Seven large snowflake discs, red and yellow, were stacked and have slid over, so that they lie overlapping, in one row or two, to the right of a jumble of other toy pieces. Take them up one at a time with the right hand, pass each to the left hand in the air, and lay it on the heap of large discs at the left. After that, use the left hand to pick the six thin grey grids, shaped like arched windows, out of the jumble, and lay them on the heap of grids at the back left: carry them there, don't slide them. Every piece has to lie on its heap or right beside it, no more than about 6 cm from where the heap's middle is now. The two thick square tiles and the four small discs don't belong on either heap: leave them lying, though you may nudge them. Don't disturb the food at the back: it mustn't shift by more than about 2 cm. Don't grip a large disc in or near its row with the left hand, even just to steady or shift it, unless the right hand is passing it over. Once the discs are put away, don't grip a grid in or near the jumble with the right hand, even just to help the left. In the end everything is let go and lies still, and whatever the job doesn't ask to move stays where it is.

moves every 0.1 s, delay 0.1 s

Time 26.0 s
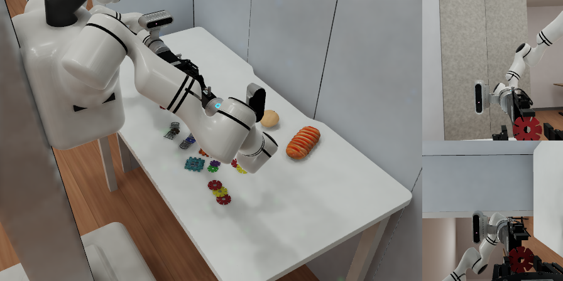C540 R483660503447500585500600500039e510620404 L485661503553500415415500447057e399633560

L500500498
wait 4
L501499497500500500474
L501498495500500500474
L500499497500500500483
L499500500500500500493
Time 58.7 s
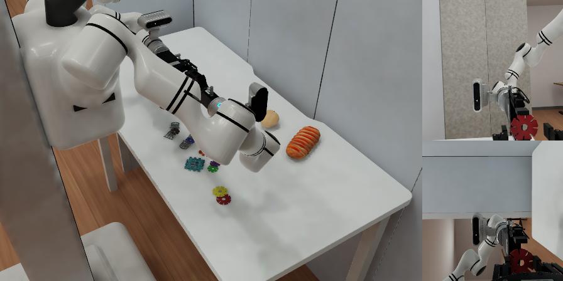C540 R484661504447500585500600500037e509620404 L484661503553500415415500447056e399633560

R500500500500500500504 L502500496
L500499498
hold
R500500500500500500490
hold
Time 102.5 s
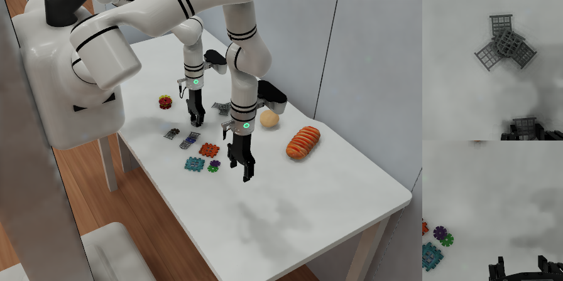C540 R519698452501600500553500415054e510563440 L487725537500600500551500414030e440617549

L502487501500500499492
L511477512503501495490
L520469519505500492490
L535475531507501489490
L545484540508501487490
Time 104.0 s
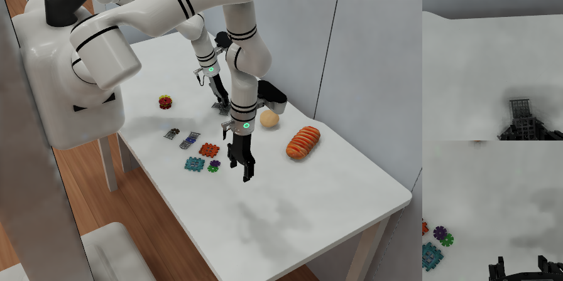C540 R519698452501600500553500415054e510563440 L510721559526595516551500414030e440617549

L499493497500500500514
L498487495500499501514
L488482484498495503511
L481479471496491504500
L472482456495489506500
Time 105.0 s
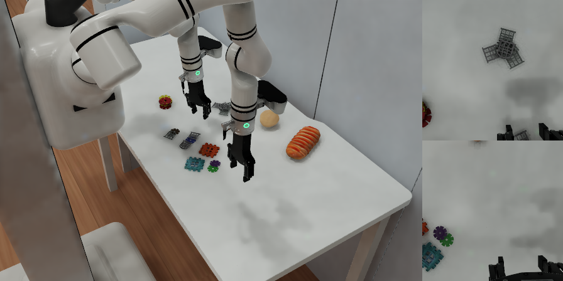C540 R519698452501600500553500415054e510563440 L488711523507600506580498440043e441614550

L470508453495488505500
L477512463495492504500
L486513481498495503500
L492512491e502502494
L498507498e502498498
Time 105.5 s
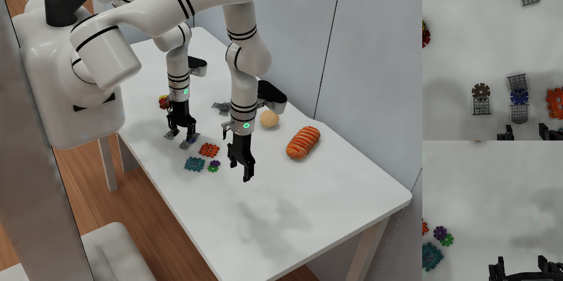C540 R519698452501600500553500415054e510563440 L478716507500600500588500453043e442619544

L499502500
hold
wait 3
L502505502
L503509504
L503514504500501500500
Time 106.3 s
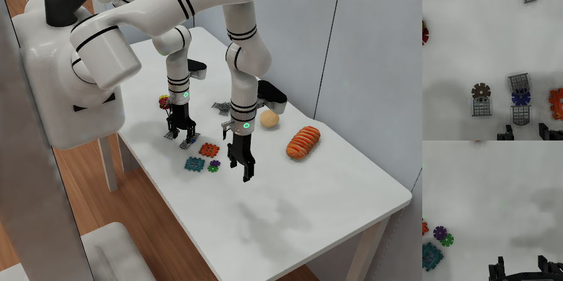C540 R519698452501600500553500415054e510563440 L478718507500600501588500452043e443619543

L504516505
L503515504
L501512503
L500509500
L500506500
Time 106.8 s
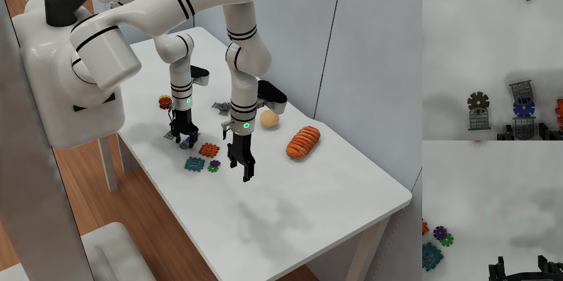C540 R519698452501600500553500415054e510563440 L480724509500600501587500451043e442621541

L499503500e503496500
L499502500e503495501
hold
hold
hold
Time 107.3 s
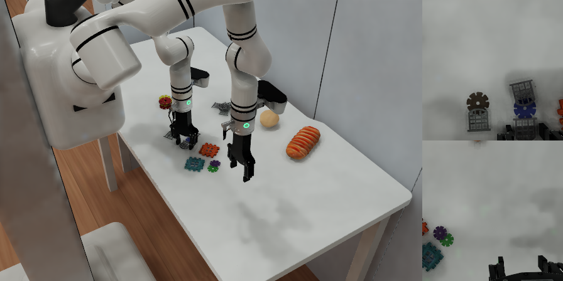C540 R519698452501600500553500415054e510563440 L479725509500600501587500451043e443620540

L500501501500500500479
L500501501500500500479
L501500500499500500485
L500500501500500500492
L500494502500500500492
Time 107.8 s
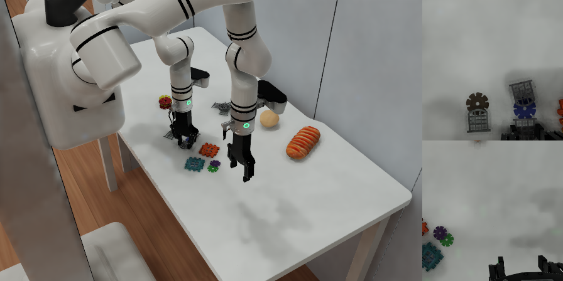C540 R519698452501600500553500415054e510563440 L480725509500600500587500451030e443619541

L501488503500501500492
L510480515502504498490
L518474525504507496490
L527476540506509495490
L532481547507510494490
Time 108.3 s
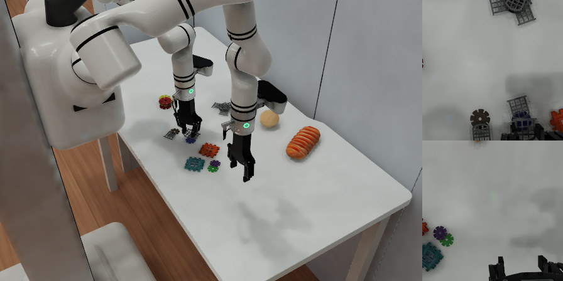C540 R519698452501600500553500415054e510563440 L485717519504600505582499442030e443615546

L536487554507509493490
L536491554507509494490
L535497554507508494490e500492505
L536501554507509493490
L530506547506508494490
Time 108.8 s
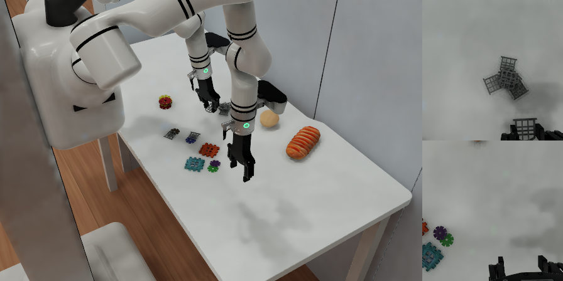C540 R519698452501600500553500415054e510563440 L503713546518597516569499428030e443611549

L524510539505505496490
L514514523503503498490
L510513514501502498490
L506510505
L502507502
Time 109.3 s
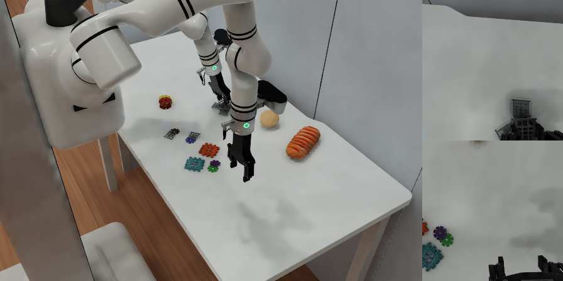C540 R519698452501600500553500415054e510563440 L510719559523595520564501423030e443614546

L501504498
L501501498
L501500498
L501500498
L501499498
L501499498
hold
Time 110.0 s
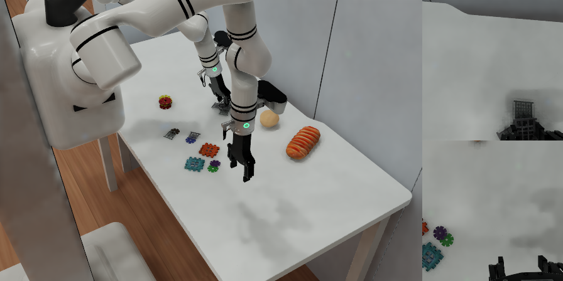C540 R519698452501600500553500415054e510563440 L510720559523595519564500423030e444615546

hold
L498494498500499500514
L496488496500499500514
L483483488499497502510
L471481479496494504500
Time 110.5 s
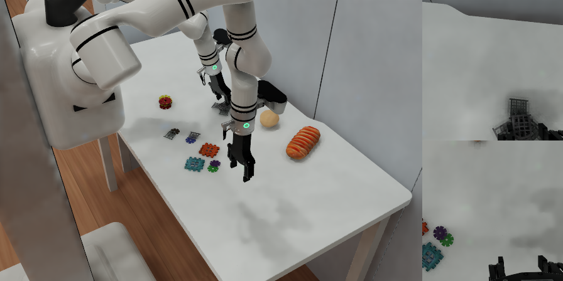C540 R519698452501600500553500415054e510563440 L508715556522596519568499426042e442612549

L458484467494493506500
L451487462494492507500
L446494457493492507500
L447497458493491507500
L446503459493491507500
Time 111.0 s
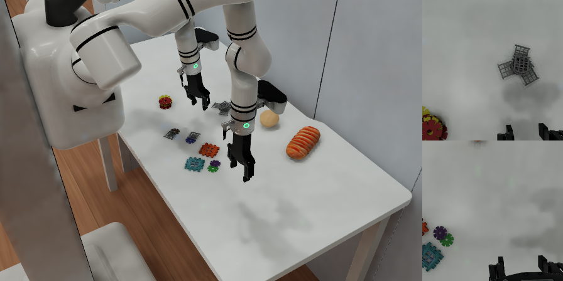C540 R519698452501600500553500415054e510563440 L485710535509599509580498439042e438608557

L448506459493491507500
L456511466494492506500
L465514472495494505500
L479514485498497503500
L488513493
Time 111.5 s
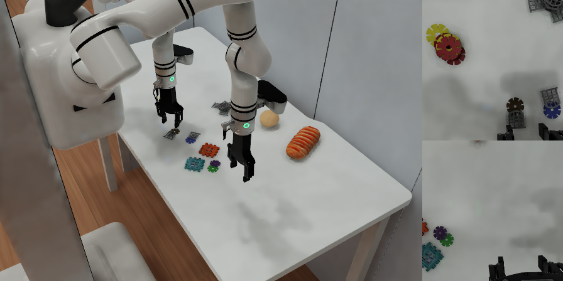C540 R519698452501600500553500415054e510563440 L466715519500600500587500450042e435612558

L496508498
L497504500
hold
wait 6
L502505501
L503509503
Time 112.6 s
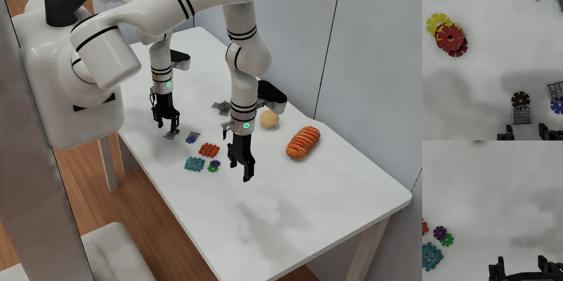C540 R519698452501600500553500415054e510563440 L466717519500600501587500450042e434615557

L504513504
L505516505
L504515503
L502512502
L500508500
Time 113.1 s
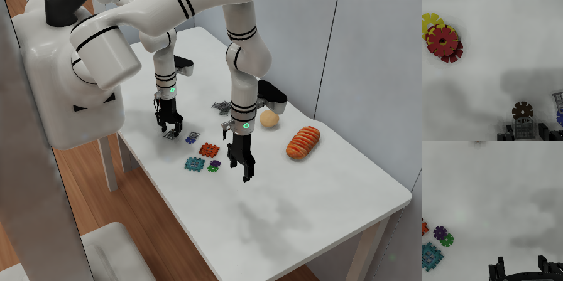C540 R519698452501600500553500415054e510563440 L468724521500600501587500450042e434618555

L500506500
L500503500
hold
hold
hold
L500501500499499500479
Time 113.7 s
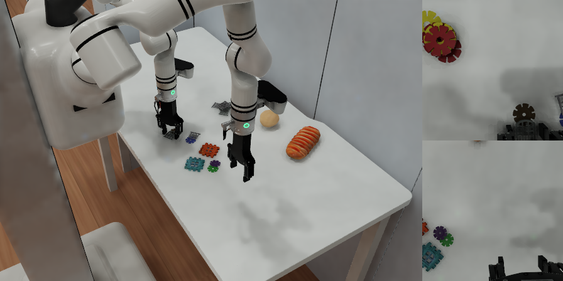C540 R519698452501600500553500415054e510563440 L467725521500600501587500450042e434619555

L500501500499499500479
L501500499500500500486
L501500499500500500493
L502494500500500500493
L503488502500501499493
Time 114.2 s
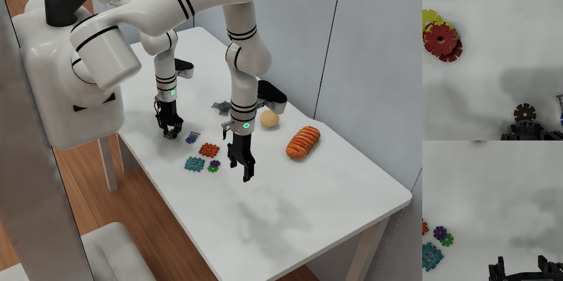C540 R519698452501600500553500415054e510563440 L467725521500600500587500451030e434617555

L514479511503504497490
L523474520505506496490
L537475530506509495490
L543479537507510495490
L549485541507509493490
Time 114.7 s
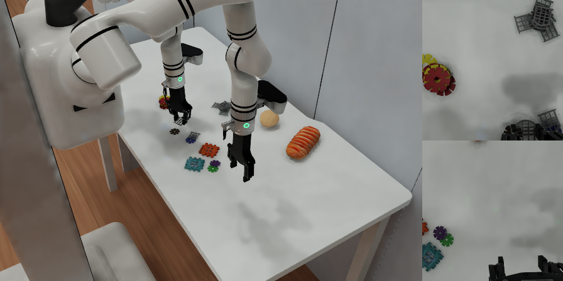C540 R519698452501600500553500415054e510563440 L480715533507599508580499440030e437611556

L549490540507509493490
L549496542507509494490
L550500541507509494490
L541506533506507494490
L534509526505505495490
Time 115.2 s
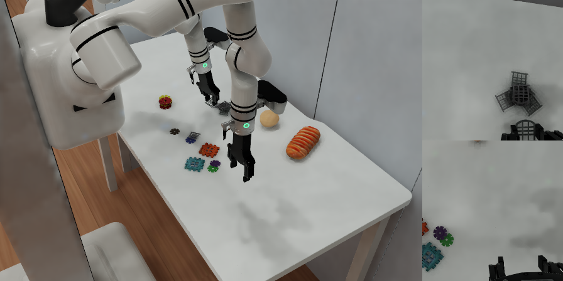C540 R519698452501600500553500415054e510563440 L504714553520596518568500426030e441610553

L522511517503504497490
L515511511
L506509504
L503506500
L502503498
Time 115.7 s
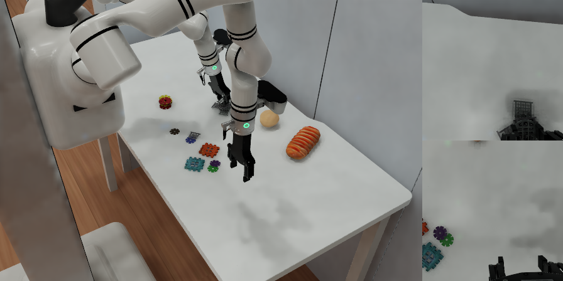C540 R519698452501600500553500415054e510563440 L510719559523595520565500424030e443614546

L501500498
L501499498
L501499498
hold
hold
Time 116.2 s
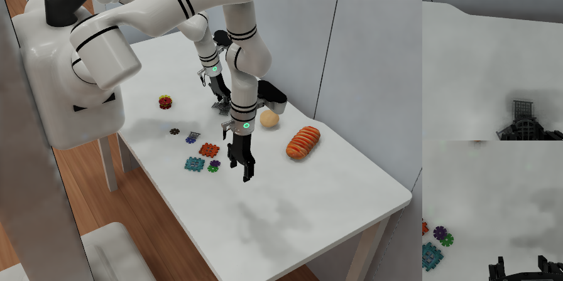C540 R519698452501600500553500415054e510563440 L510719559523595520565500424030e444614546

hold
L499494498500501500515
L498489497500500500515
L490484488498495502511
L483481479496490504500
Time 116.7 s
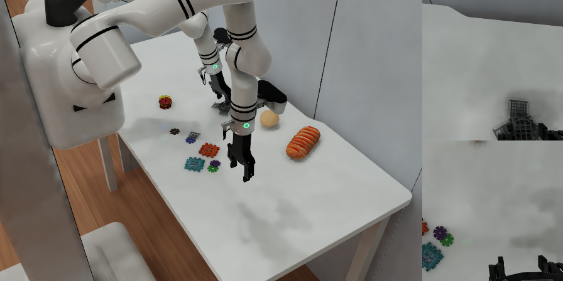C540 R519698452501600500553500415054e510563440 L509715556522596519568499427042e443612548

L477482465494488505500
L473486457493485505500
L469493453492484506500
L469496454492485506500
L469502454492485506500
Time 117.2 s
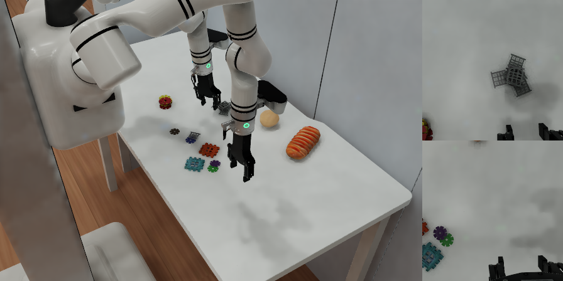C540 R519698452501600500553500415054e510563440 L495710536509599511586498450042e444608549

L469507451492484506500
L474512461493487505500
L480515471494490504500
L488514484497494502500
L495513492
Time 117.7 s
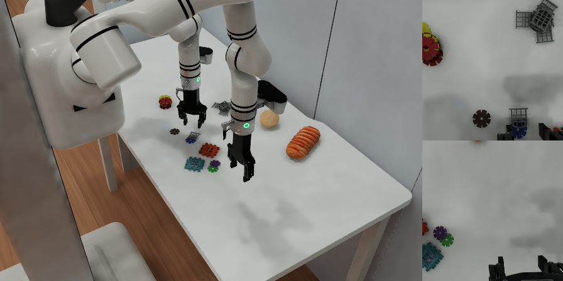C540 R519698452501600500553500415054e510563440 L485715518500600500595500469042e444612547

L498508499
L498503500
hold
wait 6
L502505502
L503510503500501500500
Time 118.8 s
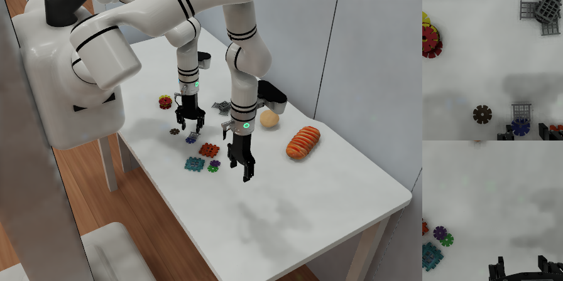C540 R519698452501600500553500415054e510563440 L484717518500600500595500469042e444614545

L503514505500502501500
L503516505
L502515504500500500500
L501512502
L500509501
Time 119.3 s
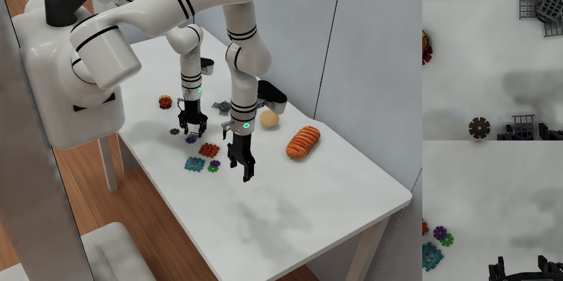C540 R519698452501600500553500415054e510563440 L486724520500600500594500467042e444617543

L500506501
L500503500
hold
hold
hold
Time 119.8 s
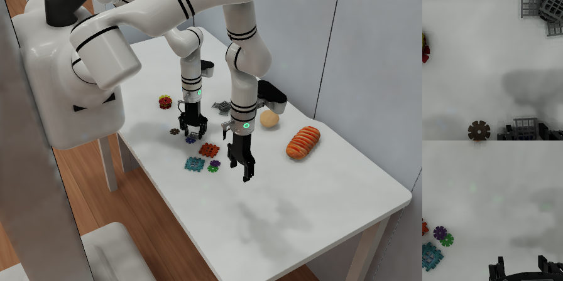C540 R519698452501600500553500415054e510563440 L486725520500600500594500467042e443618542

L500501500500501500479
L500501500500501500479
L501501499500500500486
L500500499500500500492
L500500499500500500492
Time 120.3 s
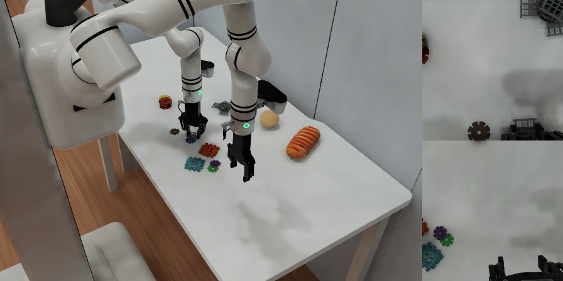C540 R519698452501600500553500415054e510563440 L486725520500600501594500467031e444618542

L500500500500500500492
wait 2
L501494501500501500490
L502487502
L509477515503507497490
L517471525506512495490
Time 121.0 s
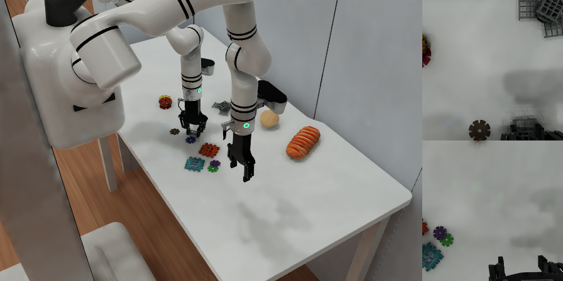C540 R519698452501600500553500415054e510563440 L487721522501600501593499463031e444616544

L526474541508517494490
L533478549509519494490
L537486556510517493490
L538493556510518493490
L531502548508515494490
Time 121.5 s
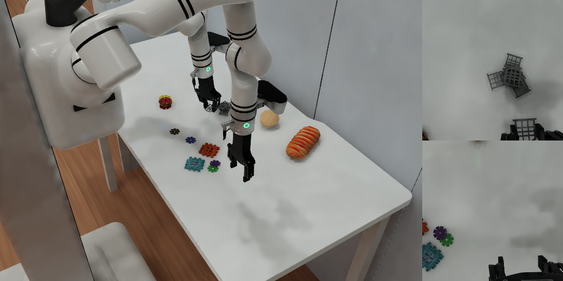C540 R519698452501600500553500415054e510563440 L503713546515598514574499433031e444610549

L525507541507511495490
L515512526504508497490
L509514515502504498490
L503511507
L501507502
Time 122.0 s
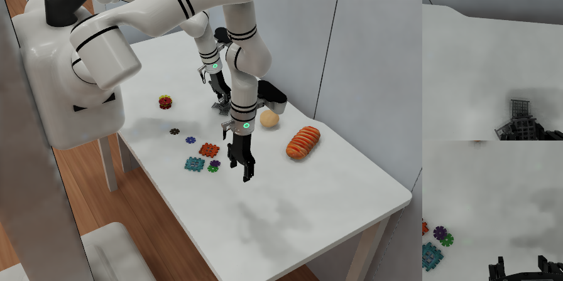C540 R519698452501600500553500415054e510563440 L510718559522596519564500423031e444613547

L501503500
hold
hold
hold
hold
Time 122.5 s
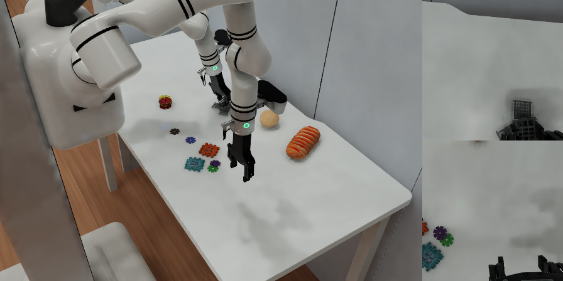C540 R519698452501600500553500415054e510563440 L510719559522596519565500424031e444613546

L500494500500500500521
L500489500500500500521
L496479498501501500515
L491471495
L480469486
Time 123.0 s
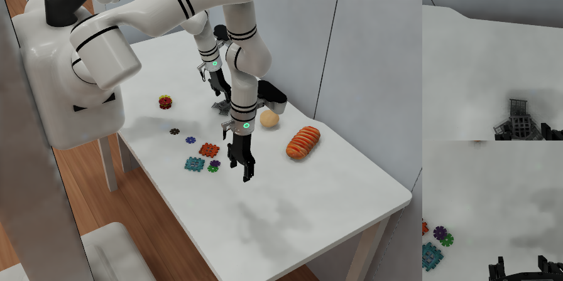C540 R519698452501600500553500415054e510563440 L509711557523596519565499424049e442609551

L470470479
L470477479
L476482484
L485488492
L491491496
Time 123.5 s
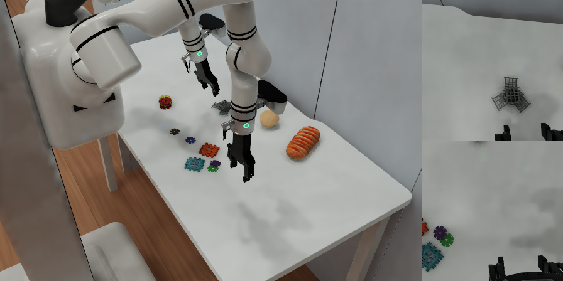C540 R519698452501600500553500415054e510563440 L498700547522596519564500423049e438600560

L496495500
L499497501
L500499502
L500499502
L500499502
L500499502
hold
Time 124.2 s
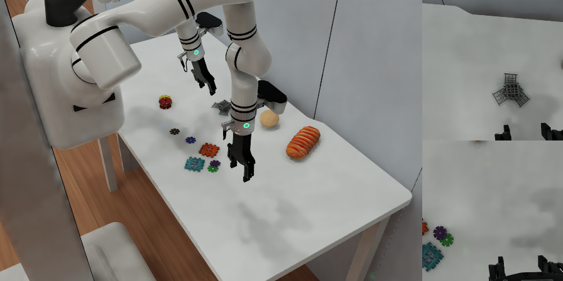C540 R519698452501600500553500415054e510563440 L497699547522596519564500423049e438599560

hold
hold
hold
hold
hold
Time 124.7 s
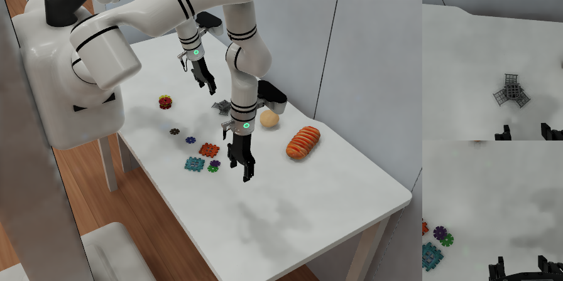C540 R519698452501600500553500415054e510563440 L497699547522596519564500423049e438599561

hold
hold
hold
hold
hold
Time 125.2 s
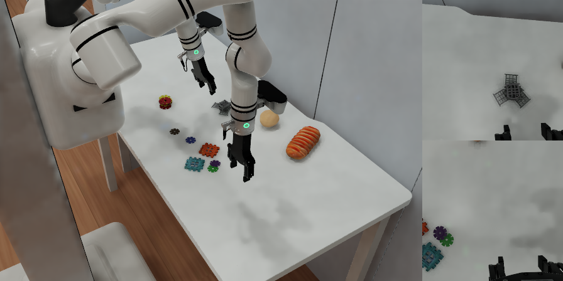C540 R519698452501600500553500415054e510563440 L497699547522596519564500423049e438599561

hold
hold
hold
hold
hold
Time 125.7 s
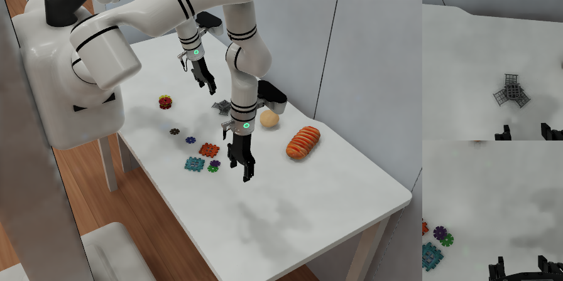C540 R519698452501600500553500415054e510563440 L497699547522596519564500423049e438599561

done
